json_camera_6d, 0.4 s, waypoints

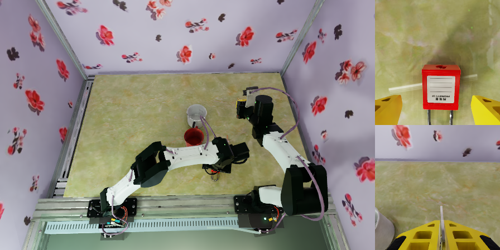R 235 -100 941, -22 -54 81, 98 -13 18, 3. L 125 178 943, 1 32 95, 99 14 -6, 64. Camera 947, 0 -51 -86
{"right": {"position": [0.235, -0.100, 0.941], "rotation": [-0.005, -0.833, -0.553, 0.976, -0.125, 0.179], "gripper": 0.003}, "left": {"position": [0.125, 0.178, 0.943], "rotation": [0.151, -0.936, 0.318, 0.988, 0.139, -0.060], "gripper": 0.064}}

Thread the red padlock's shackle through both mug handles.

{"right": {"position": [0.235, -0.100, 0.941], "rotation": [0.000, -0.835, -0.550, 0.976, -0.120, 0.181], "gripper": 0.000}, "left": {"position": [0.128, 0.188, 0.961], "rotation": [0.146, -0.937, 0.316, 0.989, 0.130, -0.070], "gripper": 0.065}}
